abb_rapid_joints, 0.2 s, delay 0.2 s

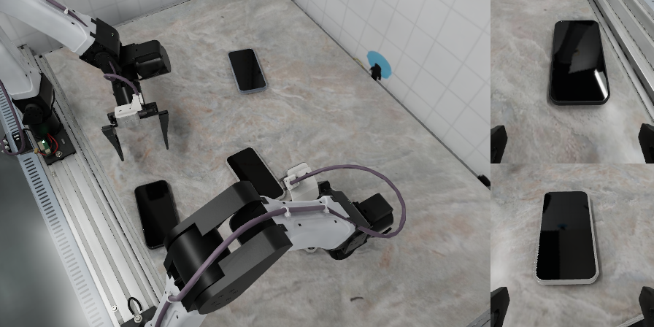R joints -1 112 69 -45 -56 -87, 352 -177 68, 5 82 -57, 100 -6 1, 93. L joints -25 83 36 -28 54 74, 163 81 69, -20 -79 -57, -97 25 -1, 93. Camera 69 -465 832, 29 45 -85, 84 -54 0
T_ROB_R: MoveAbsJ [-0.9,112.1,69.2,-45.0,-56.1,-87.0], vmax, fine, tool0;
T_ROB_R: g_MoveTo 93.0;
T_ROB_L: MoveAbsJ [-24.9,83.5,35.5,-28.1,53.9,74.0], vmax, fine, tool0;
T_ROB_L: g_MoveTo 93.0;

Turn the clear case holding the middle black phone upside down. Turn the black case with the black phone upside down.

T_ROB_R: MoveAbsJ [0.0,113.3,68.1,-44.3,-56.6,-85.8], vmax, fine, tool0;
T_ROB_L: MoveAbsJ [-26.2,84.6,34.3,-25.6,54.1,71.8], vmax, fine, tool0;
